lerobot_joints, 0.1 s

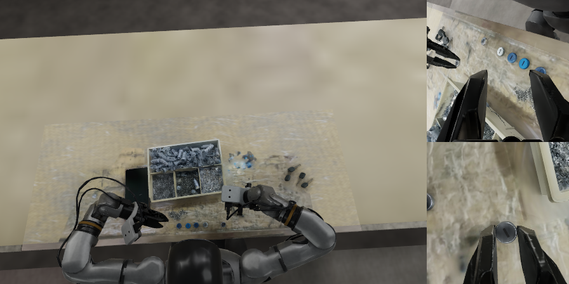R joints -80 -90 66 -39 67 48 41, 202 -107 33, 4 42 -91, 98 -17 -3, 16. L joints -85 100 -95 -9 -56 -73 -78, 144 122 104, -31 -80 -51, -40 60 -69, 31. Camera 76 -38 951, 35 -1 -94, -7 -100 -1
{"right_j1.pos": -79.7, "right_j2.pos": -89.7, "right_j3.pos": 66.4, "right_j4.pos": -39.2, "right_j5.pos": 66.9, "right_j6.pos": 48.3, "right_j7.pos": 40.8, "right_grip.pos": 20, "left_j1.pos": -84.9, "left_j2.pos": 99.8, "left_j3.pos": -95.0, "left_j4.pos": -9.0, "left_j5.pos": -56.0, "left_j6.pos": -73.2, "left_j7.pos": -77.7, "left_grip.pos": 38}

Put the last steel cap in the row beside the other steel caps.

{"right_j1.pos": -82.7, "right_j2.pos": -87.5, "right_j3.pos": 65.2, "right_j4.pos": -42.5, "right_j5.pos": 62.7, "right_j6.pos": 45.8, "right_j7.pos": 47.6, "right_grip.pos": 3, "left_j1.pos": -84.9, "left_j2.pos": 99.8, "left_j3.pos": -95.0, "left_j4.pos": -9.0, "left_j5.pos": -56.0, "left_j6.pos": -73.2, "left_j7.pos": -77.7, "left_grip.pos": 38}
